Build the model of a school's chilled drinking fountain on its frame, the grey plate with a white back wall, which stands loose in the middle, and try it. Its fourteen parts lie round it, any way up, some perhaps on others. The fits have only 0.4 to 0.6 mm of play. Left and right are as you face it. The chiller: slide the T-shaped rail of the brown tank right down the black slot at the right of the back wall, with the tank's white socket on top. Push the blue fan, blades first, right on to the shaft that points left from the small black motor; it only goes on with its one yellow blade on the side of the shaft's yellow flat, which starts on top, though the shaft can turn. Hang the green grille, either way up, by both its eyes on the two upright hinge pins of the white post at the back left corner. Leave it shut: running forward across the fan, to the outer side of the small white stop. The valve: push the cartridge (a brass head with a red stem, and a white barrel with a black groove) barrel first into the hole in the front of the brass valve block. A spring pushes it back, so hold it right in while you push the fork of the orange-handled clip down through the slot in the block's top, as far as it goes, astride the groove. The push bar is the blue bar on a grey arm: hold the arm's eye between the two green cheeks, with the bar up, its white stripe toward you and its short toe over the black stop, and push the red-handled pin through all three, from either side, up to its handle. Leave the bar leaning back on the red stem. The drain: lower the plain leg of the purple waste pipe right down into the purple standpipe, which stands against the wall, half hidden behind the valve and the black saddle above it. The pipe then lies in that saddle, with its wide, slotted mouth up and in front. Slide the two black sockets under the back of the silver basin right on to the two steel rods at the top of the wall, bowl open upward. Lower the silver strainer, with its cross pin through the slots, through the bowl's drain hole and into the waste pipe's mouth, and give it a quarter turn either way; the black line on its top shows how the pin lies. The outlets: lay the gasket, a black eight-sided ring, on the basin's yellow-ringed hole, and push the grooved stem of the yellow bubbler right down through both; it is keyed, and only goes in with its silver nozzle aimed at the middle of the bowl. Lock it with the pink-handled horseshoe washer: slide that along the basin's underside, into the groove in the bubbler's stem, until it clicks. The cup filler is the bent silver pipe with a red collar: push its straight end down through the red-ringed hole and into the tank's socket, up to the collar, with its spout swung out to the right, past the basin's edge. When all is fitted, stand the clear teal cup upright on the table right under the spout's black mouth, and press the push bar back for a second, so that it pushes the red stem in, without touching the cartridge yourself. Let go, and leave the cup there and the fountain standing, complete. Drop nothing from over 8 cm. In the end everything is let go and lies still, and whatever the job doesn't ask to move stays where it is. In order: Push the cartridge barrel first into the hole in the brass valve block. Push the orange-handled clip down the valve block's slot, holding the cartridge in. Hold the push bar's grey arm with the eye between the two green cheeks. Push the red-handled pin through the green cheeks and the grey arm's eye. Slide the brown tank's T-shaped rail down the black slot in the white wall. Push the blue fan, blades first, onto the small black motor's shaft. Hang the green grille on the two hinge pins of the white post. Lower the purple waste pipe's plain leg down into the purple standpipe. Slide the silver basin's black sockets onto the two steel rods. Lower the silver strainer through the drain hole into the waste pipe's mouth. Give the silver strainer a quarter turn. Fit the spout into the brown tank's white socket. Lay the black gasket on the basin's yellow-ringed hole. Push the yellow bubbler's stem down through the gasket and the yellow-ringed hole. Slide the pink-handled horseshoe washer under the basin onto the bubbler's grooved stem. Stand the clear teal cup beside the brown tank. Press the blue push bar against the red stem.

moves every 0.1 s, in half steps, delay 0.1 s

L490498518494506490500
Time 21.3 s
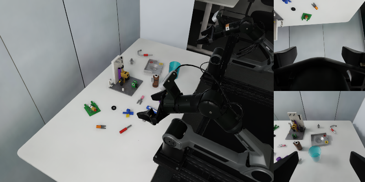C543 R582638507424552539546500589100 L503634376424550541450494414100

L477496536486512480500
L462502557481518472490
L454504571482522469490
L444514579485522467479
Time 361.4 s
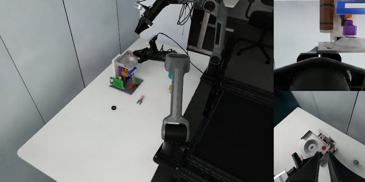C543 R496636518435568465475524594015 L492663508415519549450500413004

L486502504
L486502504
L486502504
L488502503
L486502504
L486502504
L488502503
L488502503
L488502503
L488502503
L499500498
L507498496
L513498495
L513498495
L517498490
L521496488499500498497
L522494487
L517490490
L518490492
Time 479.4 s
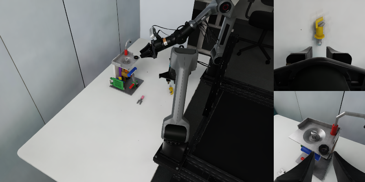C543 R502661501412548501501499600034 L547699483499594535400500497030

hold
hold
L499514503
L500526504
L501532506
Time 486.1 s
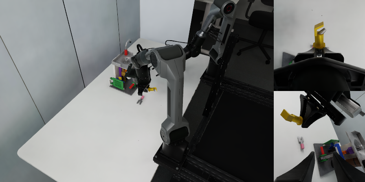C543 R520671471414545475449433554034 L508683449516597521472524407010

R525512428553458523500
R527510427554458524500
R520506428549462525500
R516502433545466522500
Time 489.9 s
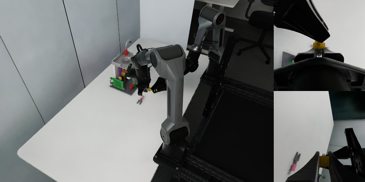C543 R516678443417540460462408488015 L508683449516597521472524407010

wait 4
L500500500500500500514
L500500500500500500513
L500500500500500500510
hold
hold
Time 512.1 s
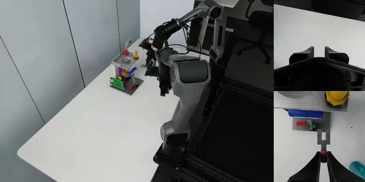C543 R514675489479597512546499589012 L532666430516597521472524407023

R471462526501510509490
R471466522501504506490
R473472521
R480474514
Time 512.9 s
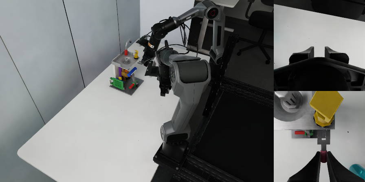C543 R509673493478597514551500586012 L532666430516597521472524407023

R493478504
R497484502
R498488501
R500492500
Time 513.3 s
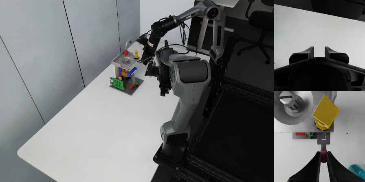C543 R509671494478596514551499586012 L532666430516597521472524407023

R500496500
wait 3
R500498500
R498496501
R498494501
R497492502
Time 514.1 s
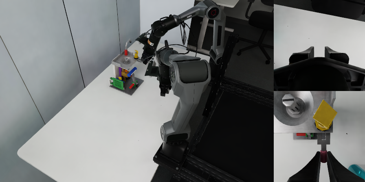C543 R508670494477596514551500586012 L532666430516597521472524407023

R494494501
R492496502
R495498503
R495502503
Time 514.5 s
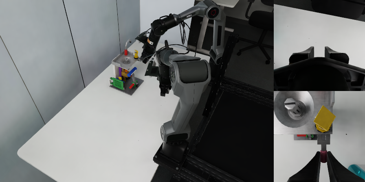C543 R508669495477596514551500586012 L532666430516597521472524407023

R496502500
R496502500
R496502500
R496502500
R494502501
R494500501
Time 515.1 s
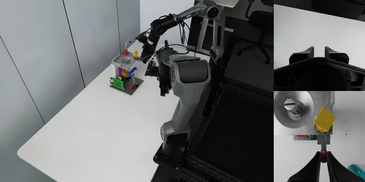C543 R508669495477596514551500586012 L532666430516597521472524407023

R497500502
R497498502
R497498502
R495500503
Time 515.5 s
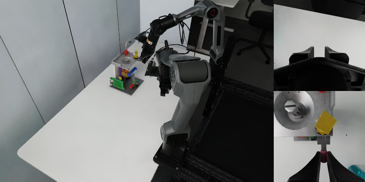C543 R507669495477596514551500586012 L532666430516597521472524407023

R493500504
R491500505
R493500504
R497500502
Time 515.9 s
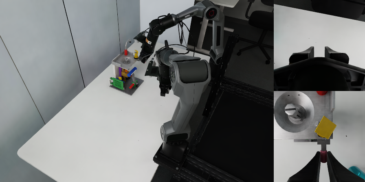C543 R506669496477596514551500586012 L532666430516597521472524407023

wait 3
R497500502
R491502505
R488500507
R486500508
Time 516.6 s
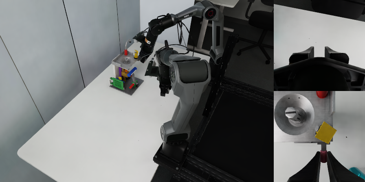C543 R505669496477596514551500586012 L532666430516597521472524407023

R491500505
R495500503
hold
R497498502
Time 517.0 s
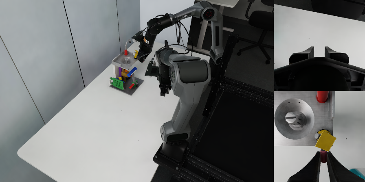C543 R503669497477596514551500586012 L532666430516597521472524407023

R493498504
R493496504499500503490
R493496504
R495496503
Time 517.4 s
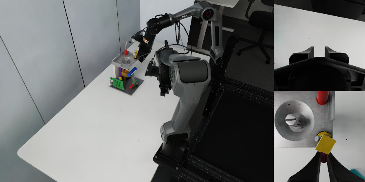C543 R503669498477596513551500586012 L532666430516597521472524407023

R495496503
R500498500
R502502496500500500490
R502502496
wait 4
R502502499500500500514
R503502501501500497510
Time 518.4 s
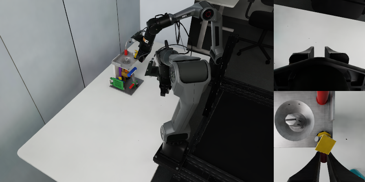C543 R503669498477596513551500586013 L532666430516597521472524407023

R503502501501500497506
hold
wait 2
R506486499 L474508487502498503500
R509468495 L448516475503496510500
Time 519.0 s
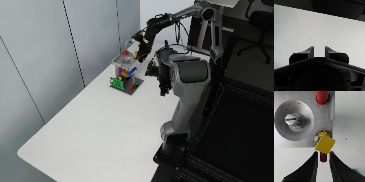C543 R503669498478597513551500586022 L532666430516597521472524407023

R510454494 L409524463505496516500
R511444491 L382528457503494521500
R512458497498504501500 L364528454502496524500
R514474504496506500500 L356528452502496527500
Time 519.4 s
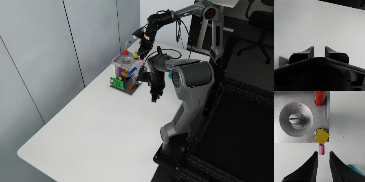C543 R505663498479597514552499586022 L518670424508597522474523406023

R528492523490516499500 L353522451499498526500
R538504538485526495500 L353520451496498525500
R556514556482536492500 L353520447493498523500
R565522559479542492500 L352518445493498523500
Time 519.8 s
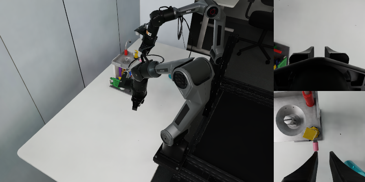C543 R509661501481597512559502581022 L495674415495598521474519405023

R570522556476542491507 L349512444492500521500
R570522549477540493507 L350510442491500519500
R583522547474546495518 L353510435490500518500
R596526546471552494515 L356512431488500516500
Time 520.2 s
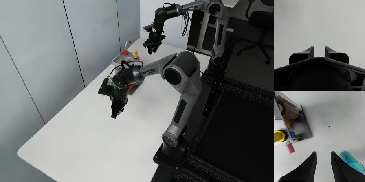C543 R520664511488599505576506565031 L471676405485597516474512404023

R608530539466560494523 L366514430489500513500
R615532530463564496517 L375514429489500513500
R611538512460564495525 L394514437490500511500
R603540498459564496518 L408512445492500510500
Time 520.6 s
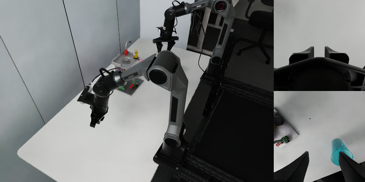C543 R539669518492599490593511535062 L451679394478597510475505403023

R582544482460558495519 L429510458494500506500
R564546474460552495512 L444508468496500505500
R540544474464542493506 L466504481
R525542476466536494500 L480502489
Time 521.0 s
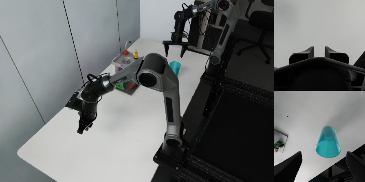C543 R554676515490595471599510500086 L441681388476597507475501403023

R511540480474528495500 L488500495
R506538483476522495500 L489500497
R501534486481518495500 L489500497
R499532487484514496500 L489498497
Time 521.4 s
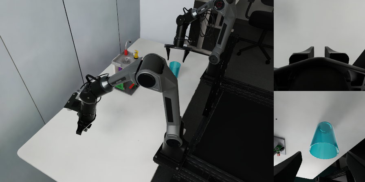C543 R556681513488591460598506484086 L440681387476597507475501403023

R498528489486512496500 L490498499
R499528491489510497500 L493498500
R499526491492506498500
R499526491494504497500
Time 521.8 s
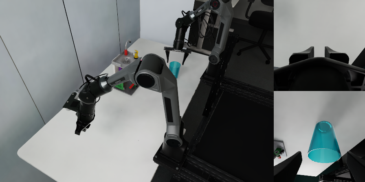C543 R555685512488589455598503478086 L439681387475597507475500403023

R500518493495504499500
R500512493
R500508493
R501506495
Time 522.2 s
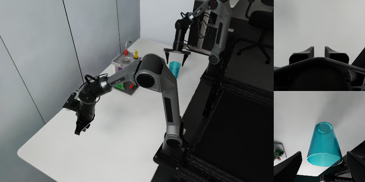C543 R555687511488588455597502477086 L438681387475597507475500403023

R501506495
R503506494
R502506496
R501504497
hold
